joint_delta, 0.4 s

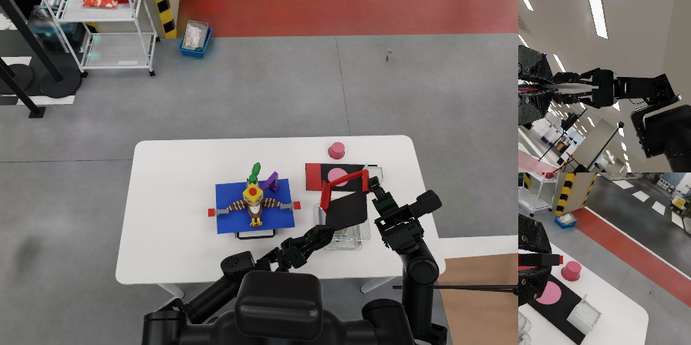R joints 8 -23 -27 -138 -111 31 -68, 466 -346 281, 85 -3 -53, -45 -57 -69, 15. L joints -11 17 -54 -91 -39 -31 20, 324 -195 248, 40 -81 43, -45 -58 -68, 5. Camera 1 41 1280, 45 -2 -89, -3 -100 1

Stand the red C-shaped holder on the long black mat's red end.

R500500500500500500500485 L468482495553509480509495
